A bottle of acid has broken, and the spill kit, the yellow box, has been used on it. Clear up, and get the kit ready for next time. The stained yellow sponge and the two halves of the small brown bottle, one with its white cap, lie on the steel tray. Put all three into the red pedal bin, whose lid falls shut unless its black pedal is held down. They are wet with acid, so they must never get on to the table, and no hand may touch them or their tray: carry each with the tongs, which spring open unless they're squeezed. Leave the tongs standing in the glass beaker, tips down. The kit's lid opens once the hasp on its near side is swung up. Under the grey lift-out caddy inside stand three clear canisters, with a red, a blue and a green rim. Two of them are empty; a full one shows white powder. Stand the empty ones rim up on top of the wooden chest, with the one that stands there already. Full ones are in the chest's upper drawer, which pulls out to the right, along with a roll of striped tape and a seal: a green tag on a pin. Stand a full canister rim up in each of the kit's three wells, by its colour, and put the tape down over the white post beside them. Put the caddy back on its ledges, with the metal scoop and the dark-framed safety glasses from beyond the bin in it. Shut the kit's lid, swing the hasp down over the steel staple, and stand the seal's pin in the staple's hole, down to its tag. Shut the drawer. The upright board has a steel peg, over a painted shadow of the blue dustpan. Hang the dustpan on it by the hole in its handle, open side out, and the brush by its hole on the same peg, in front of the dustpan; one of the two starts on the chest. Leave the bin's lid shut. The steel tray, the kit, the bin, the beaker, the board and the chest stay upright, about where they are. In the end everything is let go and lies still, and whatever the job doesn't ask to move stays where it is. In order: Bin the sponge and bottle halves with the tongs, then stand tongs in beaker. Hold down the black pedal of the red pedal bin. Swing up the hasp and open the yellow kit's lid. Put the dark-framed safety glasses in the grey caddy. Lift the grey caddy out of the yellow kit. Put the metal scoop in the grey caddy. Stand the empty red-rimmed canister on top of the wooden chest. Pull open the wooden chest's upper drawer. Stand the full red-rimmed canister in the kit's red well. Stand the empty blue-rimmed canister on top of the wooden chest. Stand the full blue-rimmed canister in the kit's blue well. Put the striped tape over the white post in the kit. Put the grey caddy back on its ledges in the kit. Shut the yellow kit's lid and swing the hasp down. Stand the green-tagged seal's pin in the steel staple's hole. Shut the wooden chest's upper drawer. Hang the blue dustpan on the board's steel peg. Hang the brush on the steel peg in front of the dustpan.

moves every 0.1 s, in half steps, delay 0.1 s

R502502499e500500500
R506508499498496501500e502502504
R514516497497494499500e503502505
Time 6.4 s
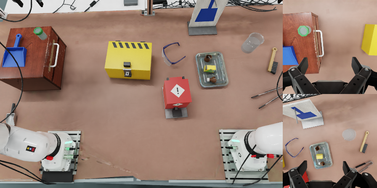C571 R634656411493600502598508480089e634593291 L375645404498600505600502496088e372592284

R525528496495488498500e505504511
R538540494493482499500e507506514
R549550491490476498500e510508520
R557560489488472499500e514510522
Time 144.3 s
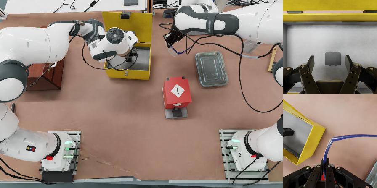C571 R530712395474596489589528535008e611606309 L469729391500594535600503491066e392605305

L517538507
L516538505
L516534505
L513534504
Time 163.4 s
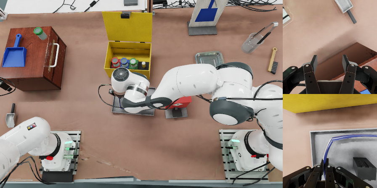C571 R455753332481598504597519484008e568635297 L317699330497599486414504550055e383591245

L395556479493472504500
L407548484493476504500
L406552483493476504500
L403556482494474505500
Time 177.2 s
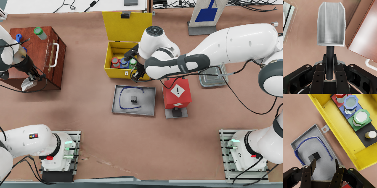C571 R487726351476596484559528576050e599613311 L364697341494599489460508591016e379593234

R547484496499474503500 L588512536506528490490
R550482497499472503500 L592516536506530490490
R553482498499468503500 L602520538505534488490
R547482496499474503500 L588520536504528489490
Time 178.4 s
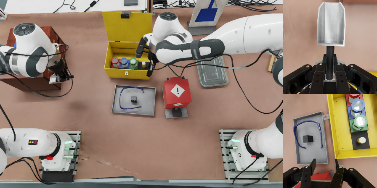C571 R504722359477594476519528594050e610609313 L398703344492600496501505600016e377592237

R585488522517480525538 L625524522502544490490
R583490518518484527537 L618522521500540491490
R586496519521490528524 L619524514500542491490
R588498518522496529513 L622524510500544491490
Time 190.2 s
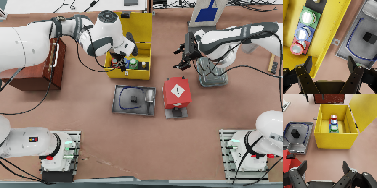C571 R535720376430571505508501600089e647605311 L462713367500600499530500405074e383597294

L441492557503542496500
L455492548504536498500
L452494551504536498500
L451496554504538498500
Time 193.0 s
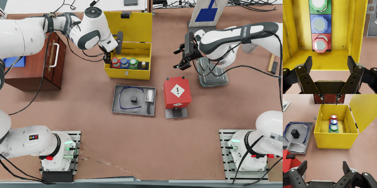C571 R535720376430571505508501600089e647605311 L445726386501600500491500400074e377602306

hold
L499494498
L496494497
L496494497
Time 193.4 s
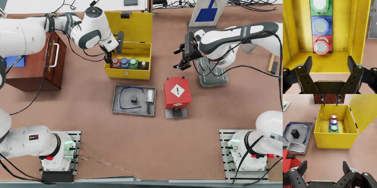C571 R535720376430571505508501600089e647605311 L446726386502600500491500400074e377603307

L496494496
L496494496
L496494496
L496494496
L496494496
L496494496
L496496496
L495498494
L495502494
L495502494
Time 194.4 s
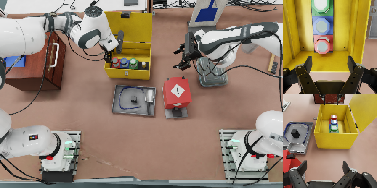C571 R535720376430571505508501600089e647605311 L446725387501600501491501400074e377603306

L497502495
L498502496
hold
hold
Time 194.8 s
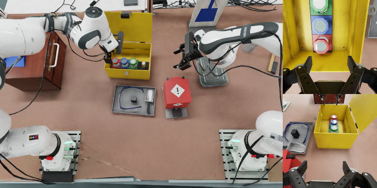C571 R535720376430571505508501600089e647605311 L446726386501600500491501400074e377603306

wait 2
L500520513
L503540528
L505560540
L514580549
L524586548
L531588545
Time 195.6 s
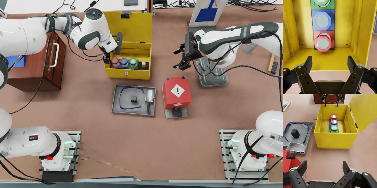C571 R535720376430571505508501600089e647605311 L443732389499600501490501401074e377605310

L530584537
L527574531
L524558526
L522550525
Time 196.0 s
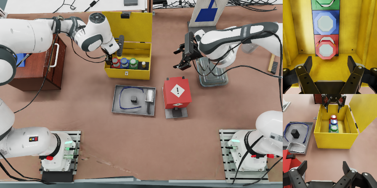C571 R535720376430571505508501600089e647605311 L444740391500600500490500401074e378610315

L521544523
L520542521
L518542518
L517544516
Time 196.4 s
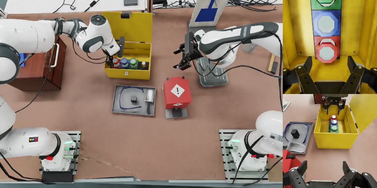C571 R535720376430571505508501600089e647605311 L444743391500600500490500401074e378612317

L517540516
L516540514
L517538512
L517536512
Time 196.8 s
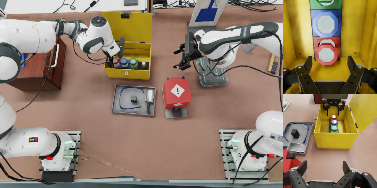C571 R535720376430571505508501600089e647605311 L444745391500600500490500401074e378613318

L517532512
L516528514
L516526514
L516526514
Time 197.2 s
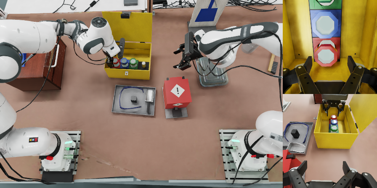C571 R535720376430571505508501600089e647605311 L444746391500600500490500401074e378614319

L515524512
L513518512
L509510509
L504502507500498500460
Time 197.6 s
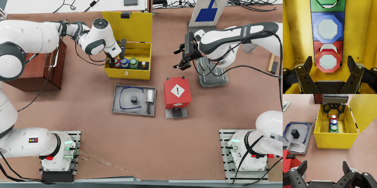C571 R535720376430571505508501600089e647605311 L446749392501600500491500400074e379616321

L499496503500498500460
L497494499501500502460
L496494497499500503460
L496494496499500503460
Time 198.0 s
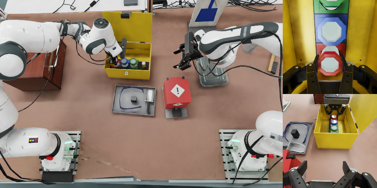C571 R535720376430571505508501600089e647605311 L447750393502600500491500400046e379617322

L496494496499500503460
L494494496499500503460
L494494496
L494494496
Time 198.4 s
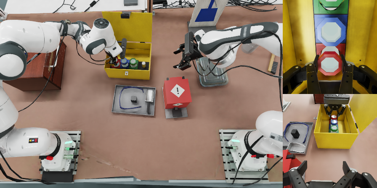C571 R535720376430571505508501600089e647605311 L447750393501600500491500400046e379617322

L496494497
L496494497
L496494497
L499494498
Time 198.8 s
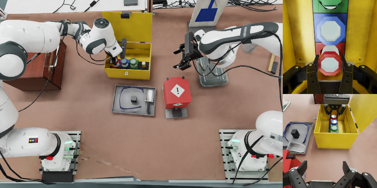C571 R535720376430571505508501600089e647605311 L446750393501600500491500400046e379617322

L499496498
L499498498
L498498496
hold
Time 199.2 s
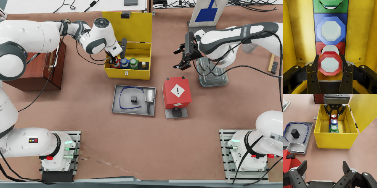C571 R535720376430571505508501600089e647605311 L446749393500600500491500400046e379616321

hold
hold
L498500496
hold
L498500496
L498502496
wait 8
L499484498
L499468498
L498454496
L498442496
L498422483
L498408470
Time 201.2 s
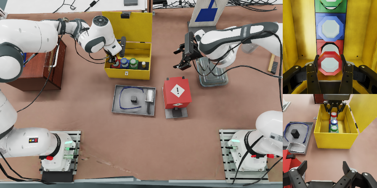C571 R535720376430571505508501600089e647605311 L446744392500600500493500400046e379613318

L498382456
L495362446499506498490
L492346453502506499490
L488338463503506501490
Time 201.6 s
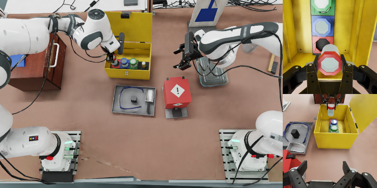C571 R535720376430571505508501600089e647605311 L446726385501600499494499400046e378603306

L474350493507500501490
L463366519509494500490
L451402545510488497490
L444434562509484495490
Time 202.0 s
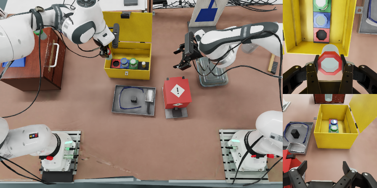C571 R535720376430571505508501600089e647605311 L441705385499600503499503400046e378595292

L444454571510482493490
L463470559505488493490
L466468566510486493490
L470462573512484492490
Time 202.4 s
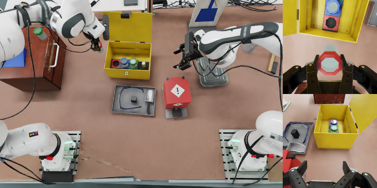C571 R535720376430571505508501600089e647605311 L430702391498600506508506401046e377594289

L465454585514480493490
L472456577512484494490
L466456580514482493490
L462456584515480495490
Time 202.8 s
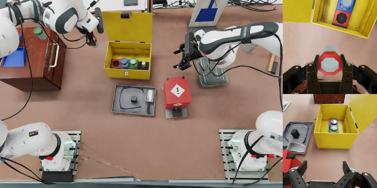C571 R535720376430571505508501600089e647605311 L424698399499599511519510402046e375594289

L455454592518478495490
L463460582514484497490
L460460585514484497490
L456460590514482497490
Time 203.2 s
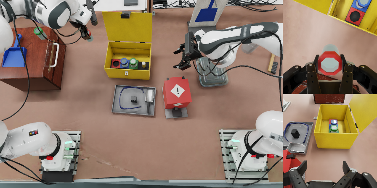C571 R535720376430571505508501600089e647605311 L417694406499599515529515405046e374594290

L449458598517480498490
L460466590514484497490
L460470590513484495490
L458472595513482495490
